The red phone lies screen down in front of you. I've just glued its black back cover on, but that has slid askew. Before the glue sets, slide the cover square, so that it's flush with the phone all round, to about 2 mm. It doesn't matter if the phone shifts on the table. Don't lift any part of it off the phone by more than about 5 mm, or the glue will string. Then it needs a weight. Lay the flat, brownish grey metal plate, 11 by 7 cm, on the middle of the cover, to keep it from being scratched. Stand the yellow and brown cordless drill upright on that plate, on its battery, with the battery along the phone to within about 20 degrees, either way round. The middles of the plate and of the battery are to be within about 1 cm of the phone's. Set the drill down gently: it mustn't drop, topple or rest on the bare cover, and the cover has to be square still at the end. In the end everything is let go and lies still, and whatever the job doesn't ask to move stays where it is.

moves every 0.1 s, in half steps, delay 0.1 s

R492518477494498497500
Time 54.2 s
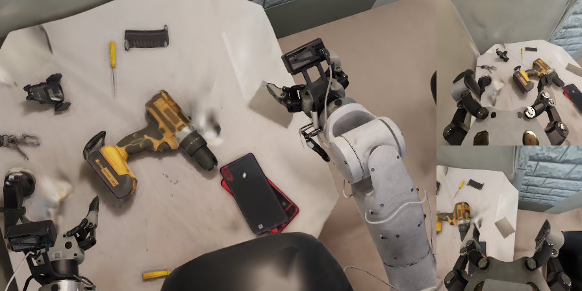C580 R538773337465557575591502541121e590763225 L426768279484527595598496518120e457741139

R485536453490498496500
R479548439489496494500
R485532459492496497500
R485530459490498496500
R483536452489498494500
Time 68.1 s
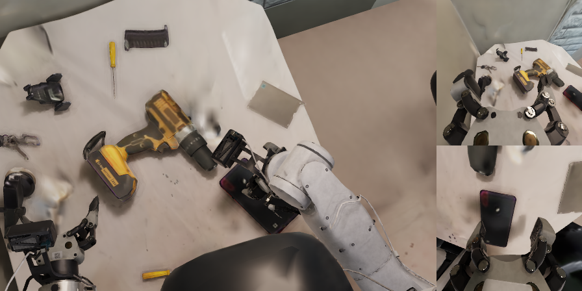C580 R525816294474595517560502580099e585764225 L426768279484527595598496518120e457741139

R513502547500498497500
R514504557497496497500
R524500578499496496500e514486579
R517500551
R514502548500496497500
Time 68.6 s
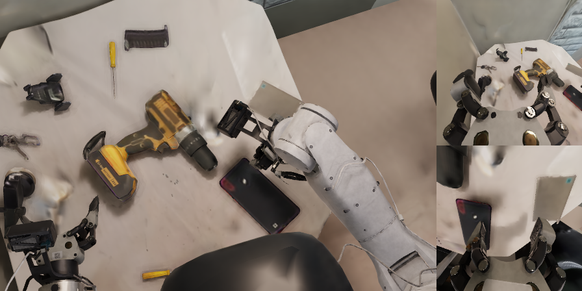C580 R528817308476596516558501582099e587763240 L426768279484527595598496518120e457741139

R512504558499496496500
R518500572499498496500e514474574
R512498550e525474560
R518500541501498496500
R508504534500496497500
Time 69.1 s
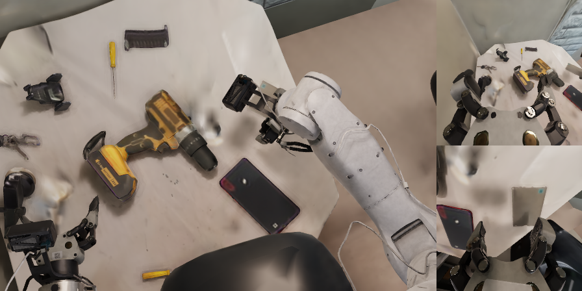C580 R531817321478596514555500583099e589758253 L426768279484527595598496518120e457741139

R508502534
R507500527e515476538
R504500521499498499500e521474538
R513502521
R506502517
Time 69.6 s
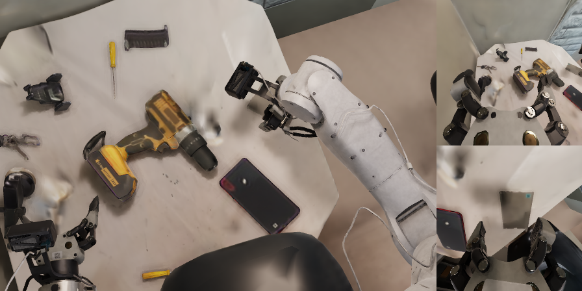C580 R533817328479597513554500584099e591754260 L426768279484527595598496518120e457741139

R504502516
R503500514e511480526
R501500513e514478528
R508500511500498497500
R504502504
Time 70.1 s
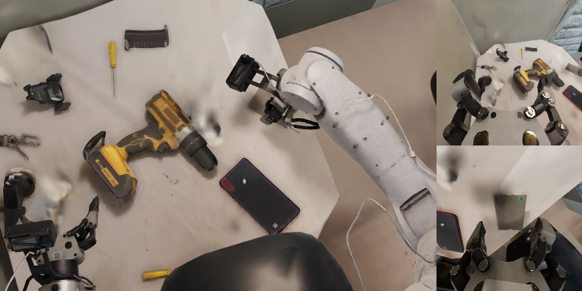C580 R534817331479597513553500585099e592751264 L426768279484527595598496518120e457741139

hold
hold
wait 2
R500506500499500496495
R500512500496500493495
R497512500496500493500
